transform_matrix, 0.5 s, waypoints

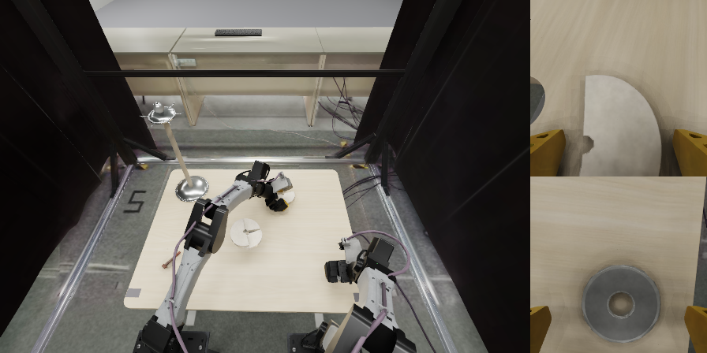R 220 -315 41, 40 4 -91, 9 -100 -1, 94. L 525 -120 16, 17 -73 -66, -97 -24 2, 75. Camera -43 -57 830, 64 2 -76, 2 -100 -1
right matrix: 0.910 0.093 0.403 0.220 0.082 -0.996 0.044 -0.315 0.406 -0.007 -0.914 0.041; gripper: 0.094
left matrix: 0.177 -0.970 0.166 0.525 -0.638 -0.242 -0.731 -0.120 0.750 0.023 -0.661 0.016; gripper: 0.075

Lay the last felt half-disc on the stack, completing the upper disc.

right matrix: 0.911 0.097 0.401 0.219 0.087 -0.995 0.043 -0.315 0.403 -0.004 -0.915 0.041
left matrix: 0.176 -0.970 0.166 0.525 -0.636 -0.241 -0.733 -0.121 0.752 0.023 -0.659 0.016; gripper: 0.014
